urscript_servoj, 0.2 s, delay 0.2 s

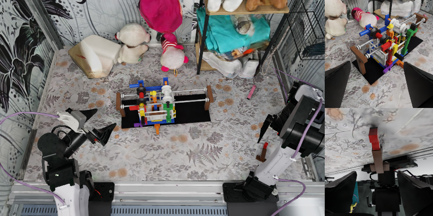R joints -30 107 69 -77 -2 6, 170 -394 70, -35 24 -91, -59 -81 2, 69. L joints 16 15 16 1 55 -3, 211 222 234, 79 -62 2, -62 -79 0, 89. Camera -157 -10 963, 49 3 -87, 1 -100 -3
servoj([-0.5317, 1.8653, 1.1994, -1.3472, -0.0327, 0.1042]) # right
rq_move(60) # right
servoj([0.2879, 0.2702, 0.2856, 0.0213, 0.9663, -0.0576]) # left
rq_move(3) # left

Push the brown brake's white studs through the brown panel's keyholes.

servoj([-0.5348, 1.8662, 1.1954, -1.3670, -0.0319, 0.0930]) # right
rq_move(58) # right
rq_move(0) # left
